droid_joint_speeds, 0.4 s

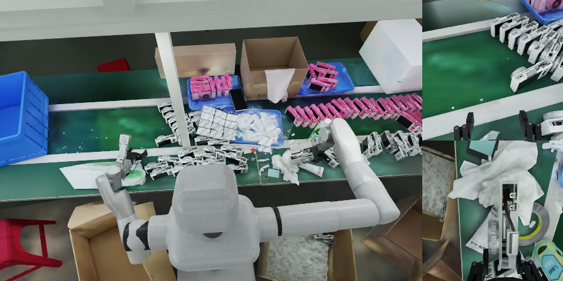R joints 31 87 -40 -91 -4 0 76, 343 -520 128, 7 -3 -100, 100 4 7, 37. L joints 4 15 -25 -116 15 55 -52, 463 346 119, 79 -18 -59, -23 -97 -2, 70. Camera -134 3 1216, 49 -3 -87, -9 -100 -2

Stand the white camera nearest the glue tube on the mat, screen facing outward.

[0.94, -0.11, -0.94, -0.57, -0.37, -0.94, -0.19, 1.00, 0.00, 0.00, 0.00, 0.00, 0.00, 0.00, 0.00, 0.00]
